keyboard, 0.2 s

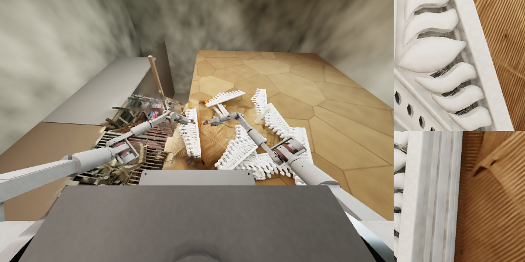R 92 795 644, -48 79 38, 87 45 17, 77. L -57 797 657, 51 79 35, 86 -45 -23, 78. Base. Camera 955, 0 81 59, 100 0 0

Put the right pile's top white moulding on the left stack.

R> x1 B 2 -9 -1.1
